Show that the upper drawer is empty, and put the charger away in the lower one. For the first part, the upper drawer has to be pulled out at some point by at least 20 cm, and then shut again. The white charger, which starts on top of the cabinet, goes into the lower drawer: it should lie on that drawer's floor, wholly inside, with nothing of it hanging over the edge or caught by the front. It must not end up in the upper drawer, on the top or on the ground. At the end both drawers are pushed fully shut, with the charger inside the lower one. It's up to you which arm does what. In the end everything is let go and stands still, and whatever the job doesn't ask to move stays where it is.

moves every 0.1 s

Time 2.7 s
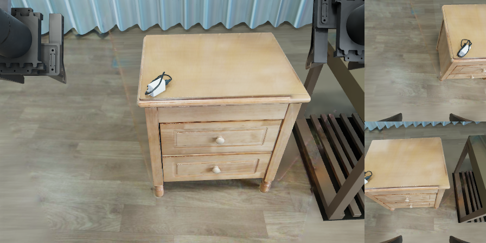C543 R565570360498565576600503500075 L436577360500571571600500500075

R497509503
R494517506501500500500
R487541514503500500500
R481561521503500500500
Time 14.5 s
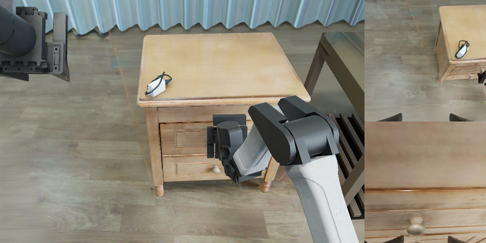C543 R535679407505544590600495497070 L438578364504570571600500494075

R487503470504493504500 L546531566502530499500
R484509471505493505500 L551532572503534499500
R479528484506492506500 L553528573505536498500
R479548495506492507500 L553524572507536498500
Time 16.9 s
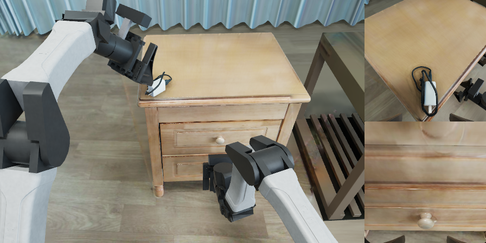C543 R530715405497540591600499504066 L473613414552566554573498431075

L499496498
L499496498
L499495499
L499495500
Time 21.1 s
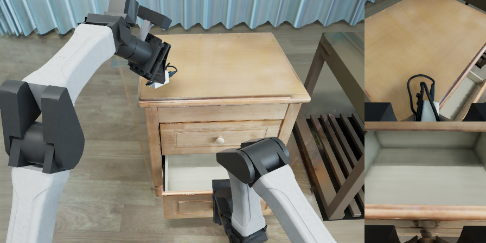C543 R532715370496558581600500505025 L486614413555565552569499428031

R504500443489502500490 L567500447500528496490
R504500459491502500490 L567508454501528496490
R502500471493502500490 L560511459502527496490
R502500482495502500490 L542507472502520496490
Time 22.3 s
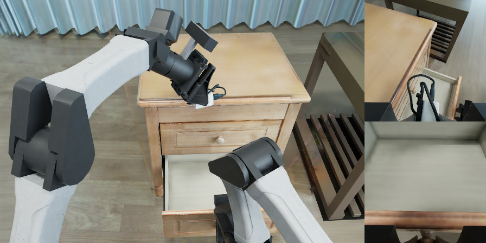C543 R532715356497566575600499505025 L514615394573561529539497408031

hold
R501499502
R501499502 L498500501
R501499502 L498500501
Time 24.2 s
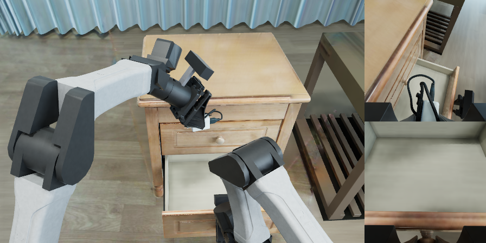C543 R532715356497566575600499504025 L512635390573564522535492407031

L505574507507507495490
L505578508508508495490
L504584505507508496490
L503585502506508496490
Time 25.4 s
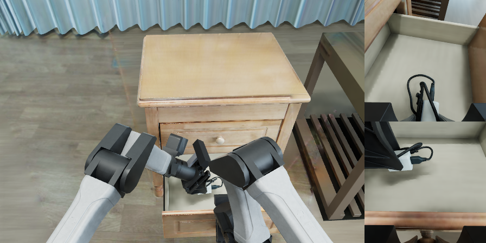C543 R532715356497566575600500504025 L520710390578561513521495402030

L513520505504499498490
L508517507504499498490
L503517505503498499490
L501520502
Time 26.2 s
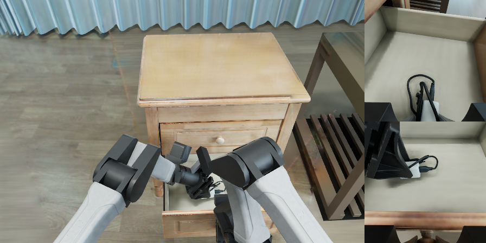C543 R532715356497566575600500504025 L523716391580559514520497402040

L501505500501499500538
L500504500501499500519
L498499498500499500507
L496492497
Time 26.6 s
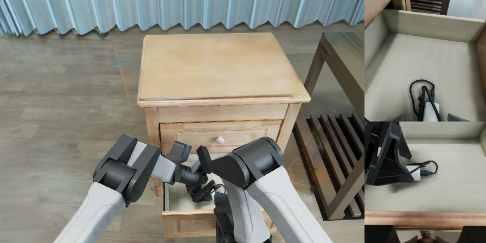C543 R532715356497566575600500504025 L523716392580558515520498402068

L491473496
L487454496
L486429502
L487413510505499498500
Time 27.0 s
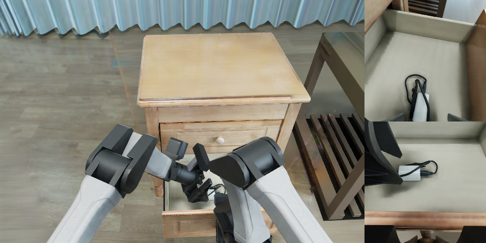C543 R532715356497566575600500504025 L519706388578560514521494402068

L483410508505500498500
L477416501503500499500
L461435490
L448452482497501501500
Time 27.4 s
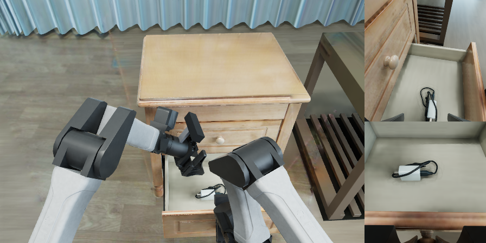C543 R532715356497566575600500504025 L512678392580556519522501403068

L438469478495501502500
L436478477495502502500
L451485479496502502500
L468489480497503501500
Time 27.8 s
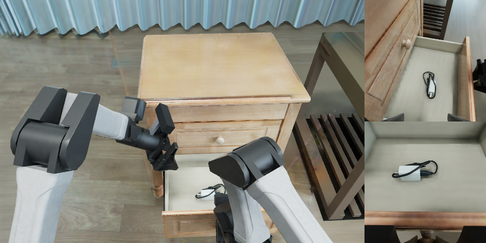C543 R532715356497566575600500504025 L493670390579558520525499403068

L486493483498504500500
L497496484499504500500
L501497486499504500500
L501497488
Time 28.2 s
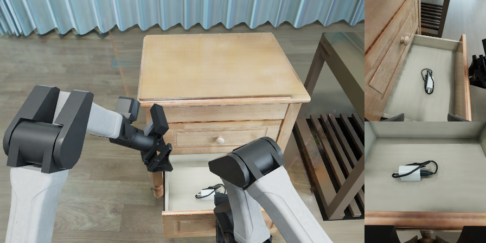C543 R532715356497566575600500504025 L491670388579558518523498403068

L501496490
L501495491
L501496493
L501496495
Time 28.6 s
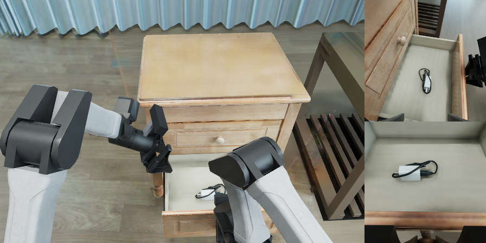C543 R532715356497566575600500504025 L491669386580558516522498402068

L501499498
L501501498
L501502498
L501502499
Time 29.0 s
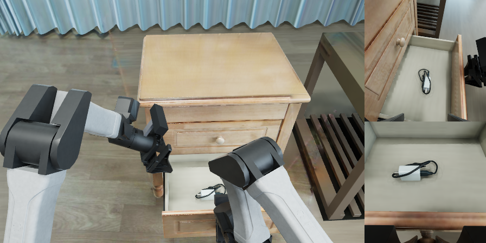C543 R532715356497566575600500504025 L491668386580558516521498402068

hold
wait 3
R500500506501500500490
R500500513502500500490
R500499530506500500490
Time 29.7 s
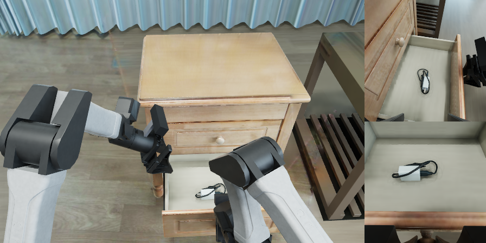C543 R532715357497566575600500504025 L491668386580558516521497402068

R500499546509500499490
R500499563513499499490
R500498572515499499490
R499498576516498498490
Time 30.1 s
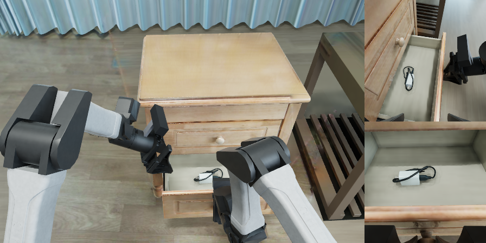C543 R531715377498556583600501502025 L491668386580558516521497402068

R499498575515497498490
R499498573515497498490
R499499571514497498490
R499499556512497498490
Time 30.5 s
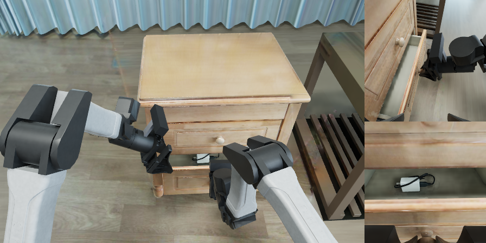C543 R530715400498543590600501502025 L491668386580558516521497402068

R499500542509497498490
R499500527505497498490
R499501521503497498490
R499501518502497498490
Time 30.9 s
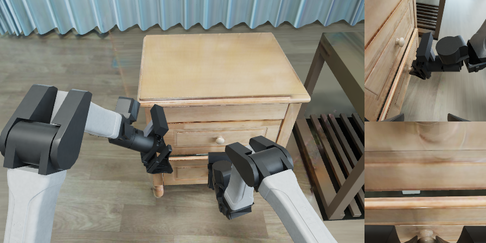C543 R530715409498539592600501502025 L491668386580558516521497402068

R499501518502497498490
R499501516502497498490
R499501516502497498490
R499501514502497498490
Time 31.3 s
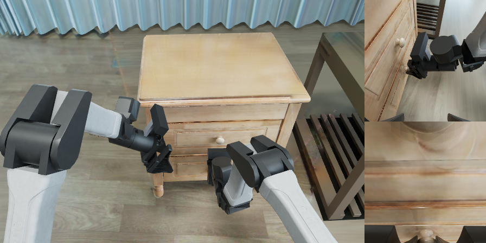C543 R530715412498539592600501502025 L491668386580558516521498402068

R499501514502497498490
R499501510502497498490
R499501506502497498490
R499501502502497498540
R500501500502497498540
R499501497502497498540
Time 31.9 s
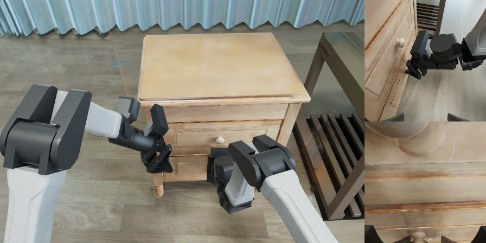C543 R534714413503538593600500497058 L491668386580558516521498402068

R489503492501493499522
R480501477500490499500
R479498460500490499500
R479491441495490499500
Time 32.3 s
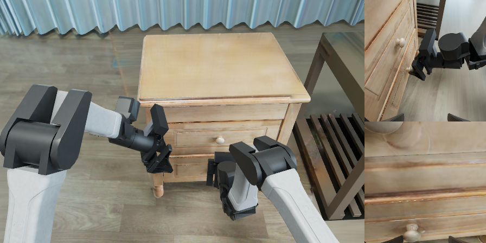C543 R537714406505538592600500494070 L491668386580558516521498402068

R480483432491490498500
R473478448492488500500
R463472469497486503500
R457479491501485505500
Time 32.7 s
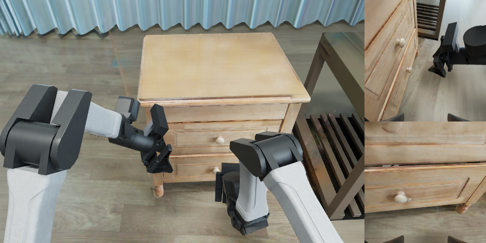C543 R542709389511546588599496490069 L491668386580558516521498402068

R460489495501485504500
R463499496499485503500
R465502494498484503500
R464503494498484503500
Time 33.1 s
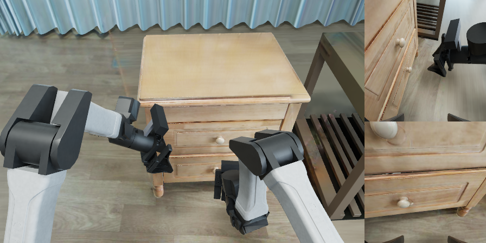C543 R541707389511545589599497489069 L491668386580558516521498402068

R464503494498484502500
R467502494498485502500
R474502496498487502500
R484502498498490502500
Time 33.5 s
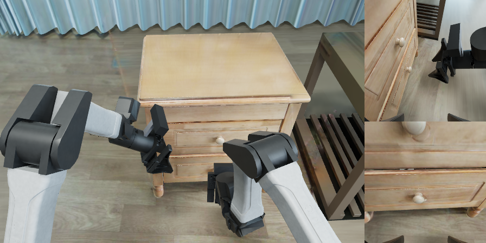C543 R534707387502546589600498498069 L491668386580558516521498402068

R491501500499493502500
R495500500499496501500
R497500500
hold
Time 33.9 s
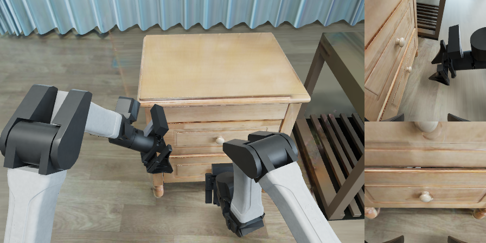C543 R531708387497547588600499504069 L491668386580558516521498402068

hold
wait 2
R501501506501501500500
R501504512
R501509528504501500500
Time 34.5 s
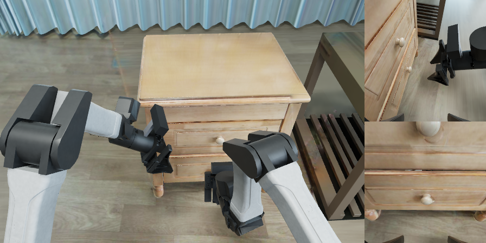C543 R531707388497546589600500504069 L491668386580558516521498402068

R502516541505501500500
R505526544504500499500
R508538538500500497500
R508542523497500496500
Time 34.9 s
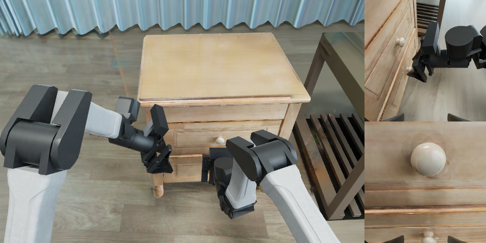C543 R529706409497532595600503502069 L491668386580558516521498402068

R506540514495499496500
R505535505494499497500
R505530502493499497500
R506526503494500497500
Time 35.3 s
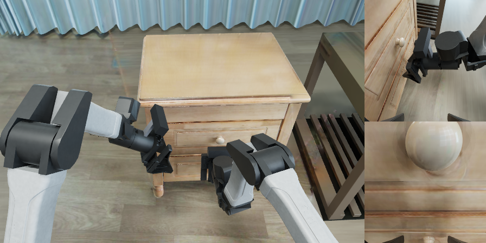C543 R529710412496533594600501504069 L491668386580558516521498402068

R500500500500500500500
R500500500500500500500
R502501495
R502501498
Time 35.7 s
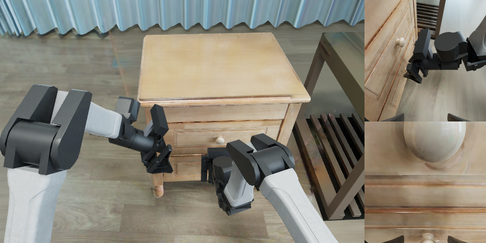C543 R529711412496535594600500504069 L491668386580558516521498402068

hold
R500498501
R500498501
R500498494
R500498486
R500498470
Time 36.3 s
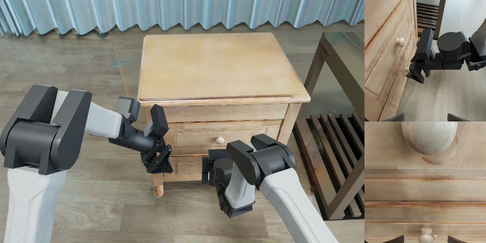C543 R530711409496536593600500504069 L491668386580558516521498402068

R501497459
R498495455
R496492458504501502500
R496489473506502503500
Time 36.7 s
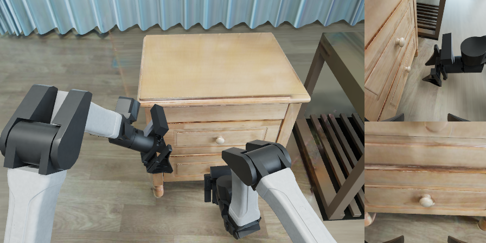C543 R531713392495539592600498506069 L491668386580558516521498402068

R498486485506503503500
R498486498507503504500
R499489502505503503500
R499492504504502503500
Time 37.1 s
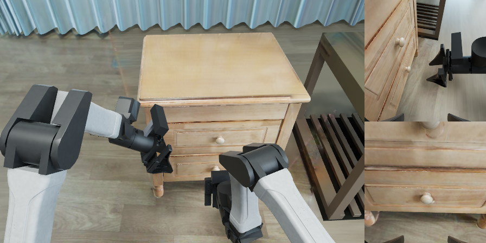C543 R531711390496535593600499505069 L491668386580558516521498402068

R499496502502502502500
R499497502502502502500
R499498501
R499498501
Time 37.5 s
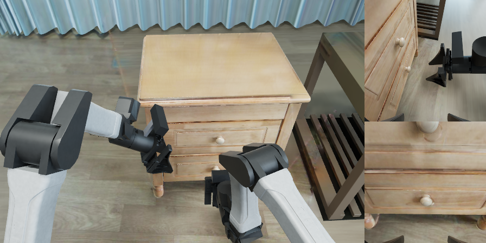C543 R531710390496534594600500504069 L491668386580558516521498402068

hold
hold
hold
hold
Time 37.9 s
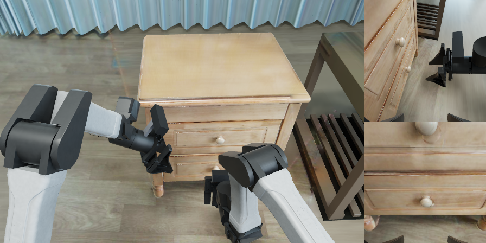C543 R531709390497533594600501503069 L491668386580558516521498402068

hold
hold
hold
hold
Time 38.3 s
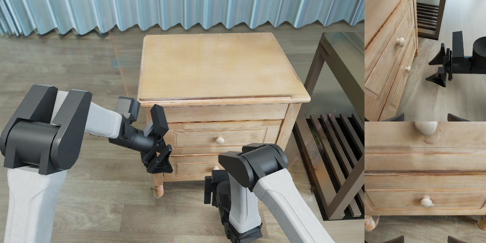C543 R531709390497533594600501503069 L491668386580558516521498402068

hold
hold
hold
hold
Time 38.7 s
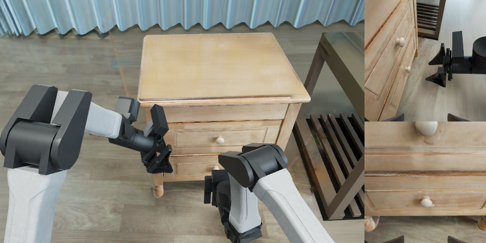C543 R531709390497533594600501503069 L491668386580558516521498402068

hold
hold
hold
hold
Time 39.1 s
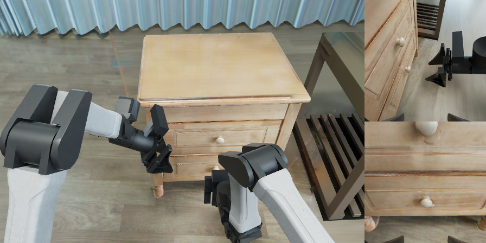C543 R531709390497533594600501503069 L491668386580558516521498402068

done
